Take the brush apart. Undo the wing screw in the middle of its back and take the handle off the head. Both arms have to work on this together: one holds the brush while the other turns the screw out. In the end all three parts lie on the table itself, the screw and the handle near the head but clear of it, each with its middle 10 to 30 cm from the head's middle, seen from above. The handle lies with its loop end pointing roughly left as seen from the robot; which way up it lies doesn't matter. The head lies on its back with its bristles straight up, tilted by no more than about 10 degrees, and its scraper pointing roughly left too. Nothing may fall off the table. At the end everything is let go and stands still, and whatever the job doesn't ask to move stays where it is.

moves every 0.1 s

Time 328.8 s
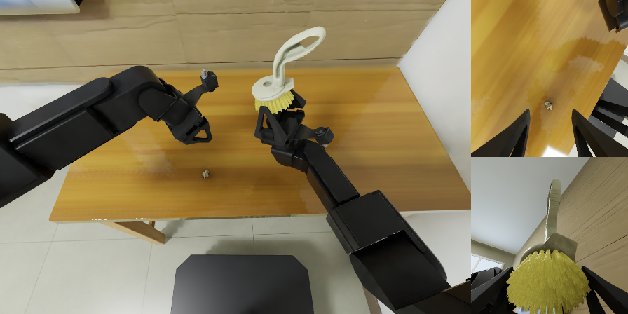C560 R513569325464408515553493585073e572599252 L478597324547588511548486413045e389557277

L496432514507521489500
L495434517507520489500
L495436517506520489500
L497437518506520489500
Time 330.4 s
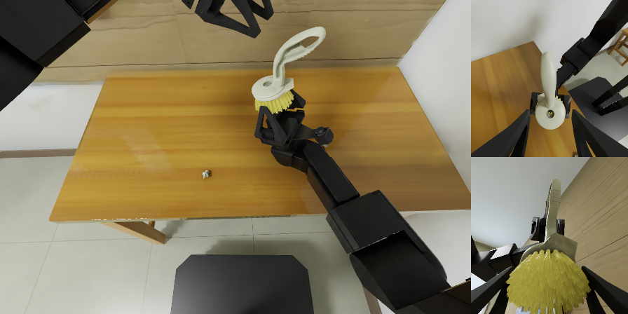C560 R513569325464408515553493585073e572599252 L506540328574557464454503411045e413528306

L498502502
L498503502
L499502501
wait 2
L505506498499498500500
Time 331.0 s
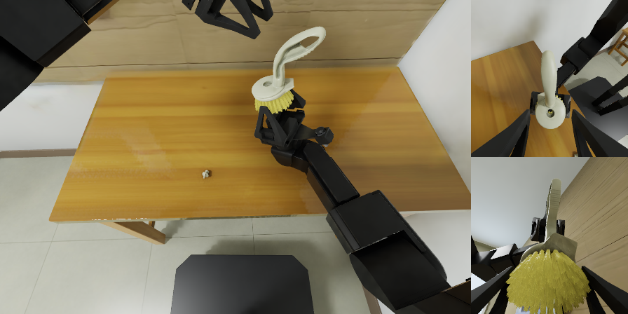C560 R513569325464408515553493585073e572599252 L507541328574558465455503411045e413528306

L512511495498497501500
L509508492
L512503489
L513501491501500498500
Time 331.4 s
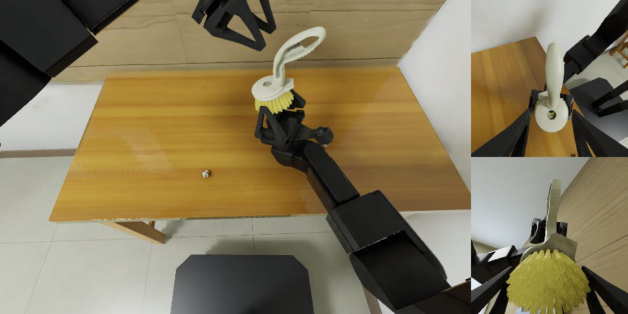C560 R513569325464408515553493585073e572599252 L509545328574559467459500409045e414531306

L514503490
L509502490
L508500493
L508499494
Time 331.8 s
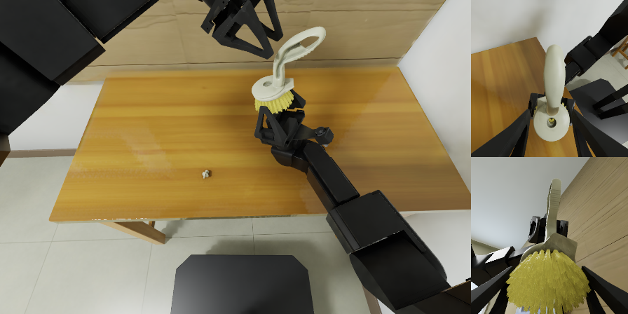C560 R513569325464408515553493585073e572599252 L512547326574559467459500409045e415534306

L510500493
L510501492
L509500493
L508500493
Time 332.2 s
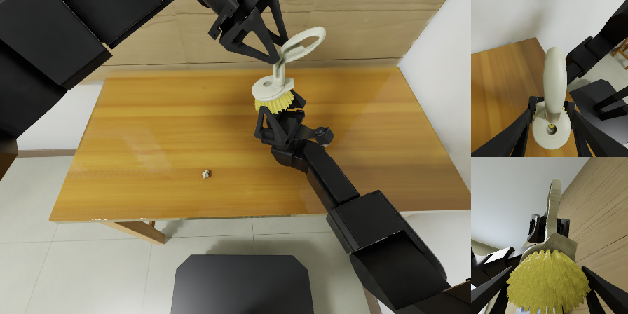C560 R513569325464408515553493585073e572599252 L514549325574559467459500409045e416536306

L506498495
L504497495
L503496496
L503496496
L503496496
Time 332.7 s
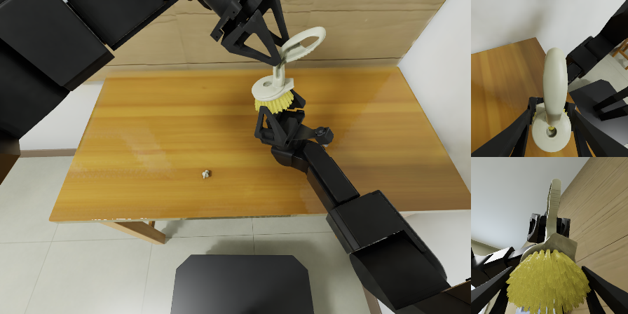C560 R513569325464408515553493585073e572599252 L515549325574558467459500409045e417536306

L503496496
L503498496
L502499498
hold
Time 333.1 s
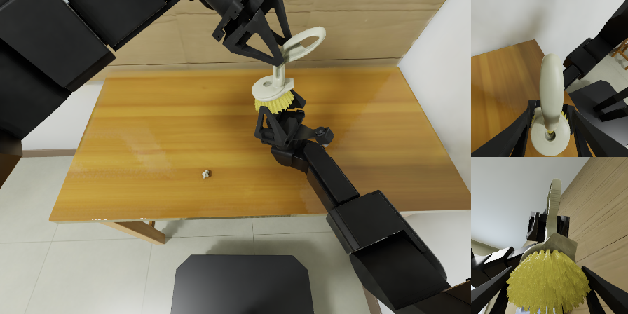C560 R513569325464408515553493585073e572599252 L515549324574558466458501409045e417537306

hold
hold
L500499500500500500460
L500500500500500500460
L500500500500500500469
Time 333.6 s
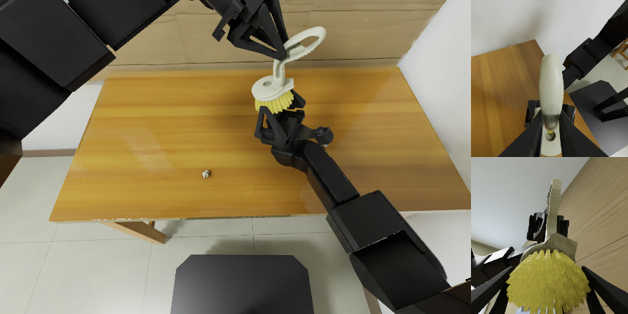C560 R513569325464408515553493585073e572599252 L515549324574558466458501409017e417536306

L500500500500500500484
L500500500500500500484
L500500500500500500484
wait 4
L498494501
L495488502
L493484503
L492483505
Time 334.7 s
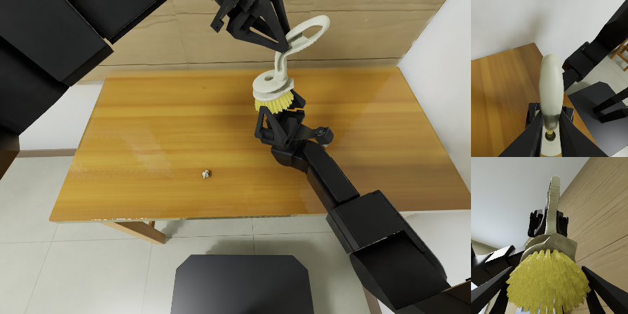C560 R513569325464408515553493585073e572599252 L515544324575556465457501410017e416535306

L481497512500491503490
L470512519500483504490
R501503504497500494490 L455525525500476505490
R502507508494499488490 L449529527498472504490
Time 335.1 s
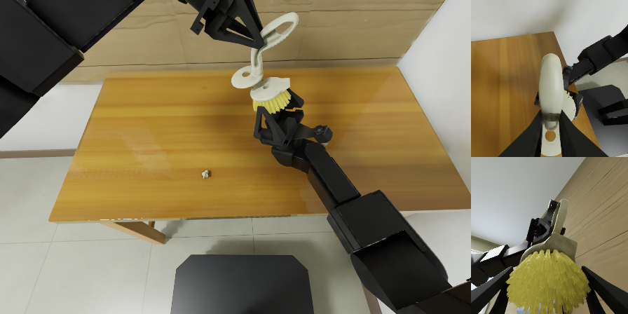C560 R517573324458411518551493586073e579602251 L509553331578561486484499401017e411540298

R508509511491498482490 L448528525498471504490
R509511513489498478490 L450527525499471504490
R511510513490498477490 L457526520497472502490
R510509513489498477490 L462527516495472500490
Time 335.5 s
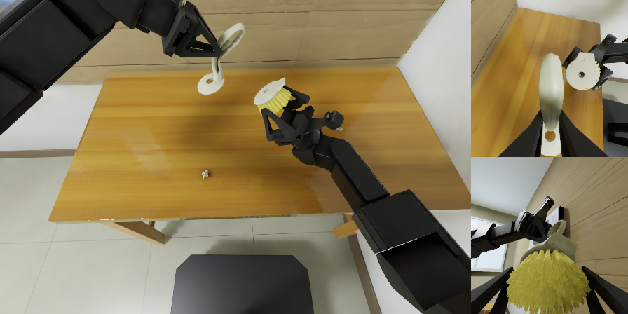C560 R519581329432434531545495589073e590598250 L492565343575564518528495404017e398546285

R509507514490498477490 L467528512493473498490
R509504514491497478490 L472527509491474496490
R508503516492497477490 L476527508491474496490e492524477
R508504516493497476490 L479526506490474495490e496525479
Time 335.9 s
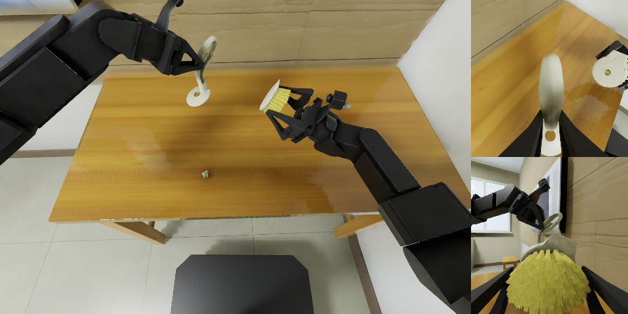C560 R522588335413468537540497592073e599593252 L481577349566564539563481425016e393555276

R506506514494496476490 L484525504489475492490
R504508513494495475490 L487523503490476491490
R501510511495494475490 L491522503490476490490
R502512511496494475490 L495523501489477490490
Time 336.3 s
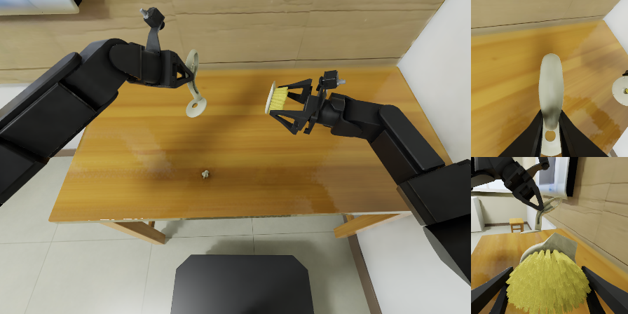C560 R524593339405506532532494595073e605585259 L473588352555564553583463459016e394564270

R503514511497494475490 L497523501489477489490
R503516511497493474490 L496522501489477489490
R502517510498492474490 L495524501488477489490
R502516510499492474490 L496523502488476489490e525531492
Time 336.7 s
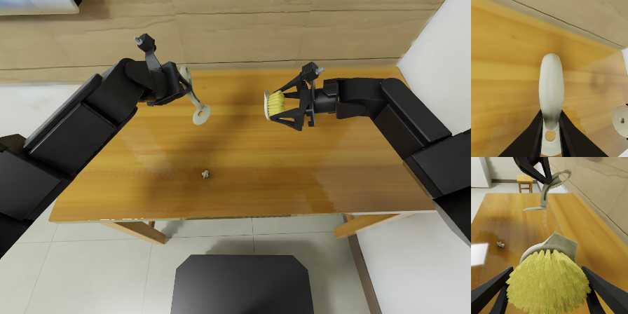C560 R524601341412542521518489598073e607576270 L470598353544567560585447498016e401575267

R502518508500492474490 L495524503488476489490e529532493
R499518507500491475490 L496525503487476488490
R497519506500490475490 L492528504485476489490
R493517506501489476490 L492528505485476489490
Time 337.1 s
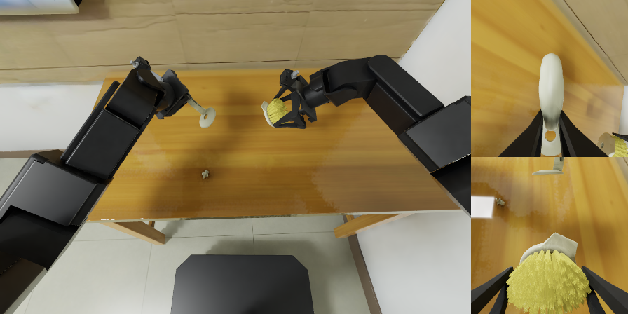C560 R526611343432573510500487599073e603569280 L468607354532572561570438536016e413586265

R493517506501489475490 L495530503483477489490
R495518506501489475490 L496531502482478488490
R495519507501489475490 L496532502480480489490
R495520506501490475490 L496532502479481488490
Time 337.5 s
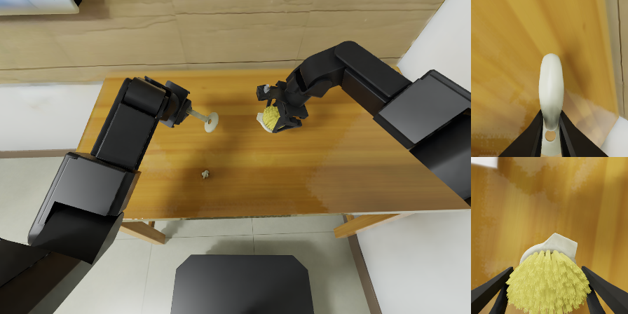C560 R526620344462593502481490598073e593563291 L466620353527583549544444570016e426592267

R495522506501490475490 L497529504478482488490
R495523505500489475490 L499527504477483487490
R496525505500491479490 L500524503480486489490
R496526506500494483490 L499523502482487490490
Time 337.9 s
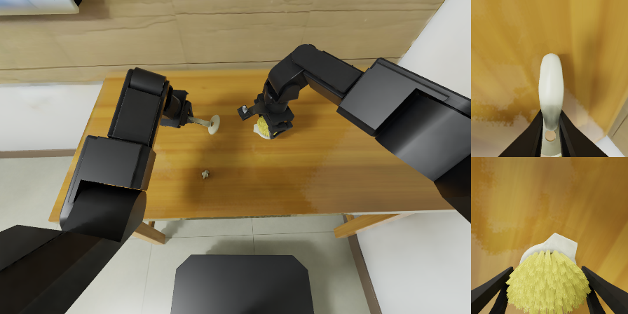C560 R525631345493600500465498594073e579559299 L466630354531590531518463591016e436591273

R499524503500497491490e475489511 L500518501486490492490
R500520502500500496490e484490508 L500513501489493494490
R505511505501499497490 L501509501494497497490
R504507506 L500508502
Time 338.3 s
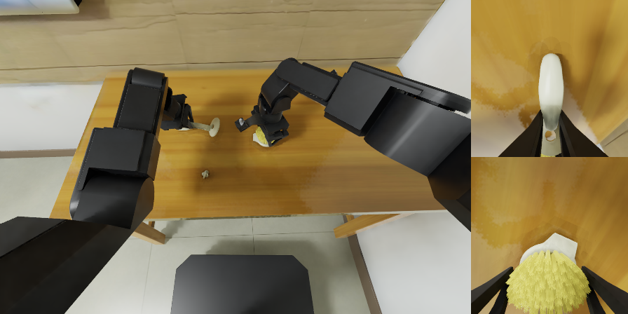C560 R525640344498600498464501593073e573558301 L465635353534591522509473596016e439590276

R499503505 L501506502
R496501504 L501505501e507501500
R497499504 L501504500e506501500
R498498504 L504503499
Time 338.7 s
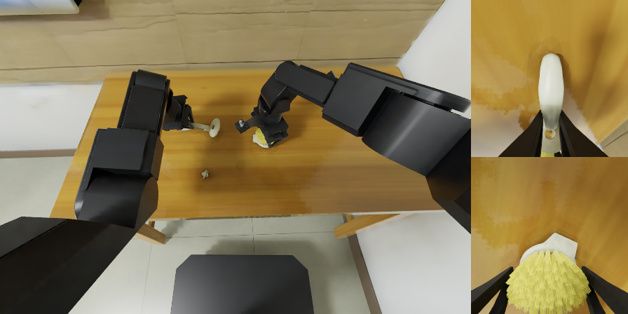C560 R525641344498600498464501593073e572558301 L466636354534591523509473596016e441590276

R499497504 L501502500
R499497503
R499497503 L500502499
R498497503 L500503499
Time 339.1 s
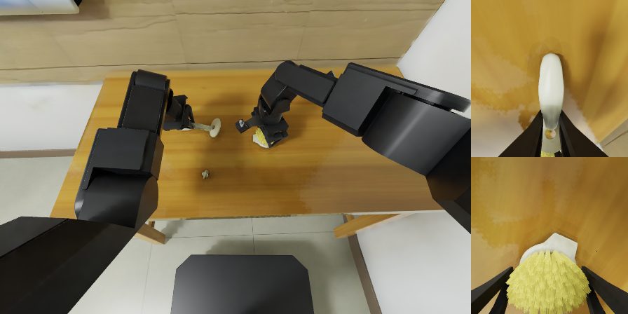C560 R525641345498600499464501593073e572557301 L466636354535591523509473596016e441590276

R498497503
R498497503
R499498502 L500502499
L500501499
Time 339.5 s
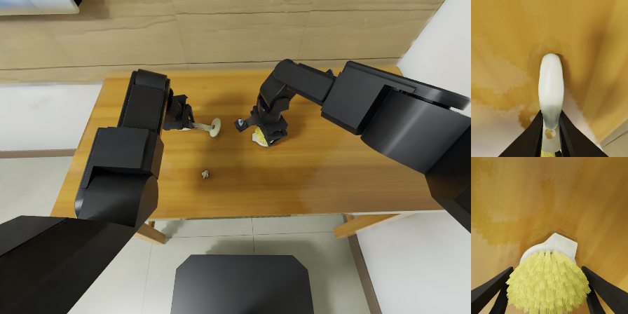C560 R525640345498600499463500593073e571557302 L466636354535591522509473596016e441590276

L500502498
L500501498
R500500500500500499528 L500501498500500500526
R500500500500500500528 L500501499500500500527
R500500500500500500525 L500501499500500500523
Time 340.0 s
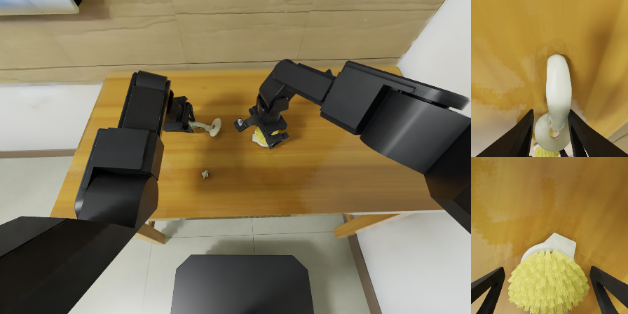C560 R524640345499600499463500593096e571557302 L466638354535591522508474596039e441590276

R501500500500500500506 L500498501501500500505
L500497502
L500497502
L500498501
L500498501
L500498501
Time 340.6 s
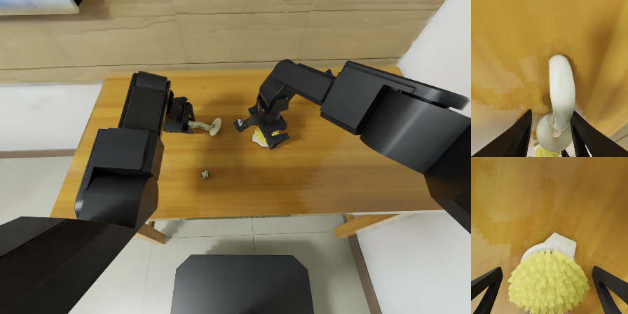C560 R525640345499600499463500593098e571557302 L466638354534591522509474596041e440590276

R501487500 L494481499502500500500
R501474500 L488464496504501501500
R498465502 L482458504512503503500
R502463505 L480461509517503505500
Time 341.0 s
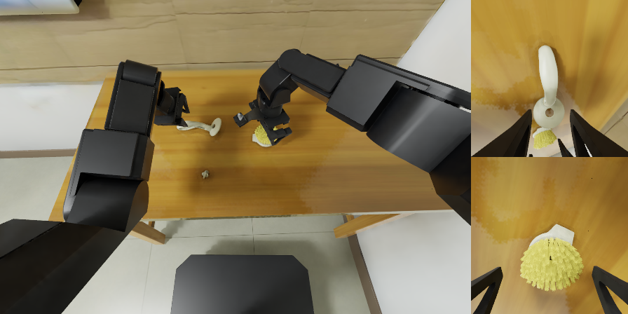C560 R525632345501600499463502593098e575556302 L462626354534589529510466593041e436590274

R506465504 L488469507516503504500
R508467502 L493472507516504504500
R511467502e520479503 L491472508516504504500
R513468503e520474504 L488471507516504504500
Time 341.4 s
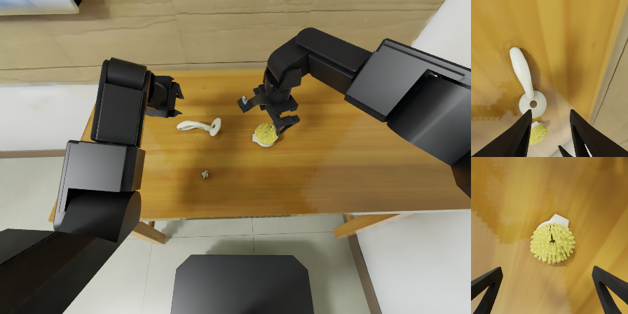C560 R528619345498600498464501593098e581551302 L460615357534582546516446583041e433592270

R513479504502499498500 L490483503509502503500
R505493500 L494493500503500502500e500501497
R499503495 L498499500e503501499
R498504495 L502500500
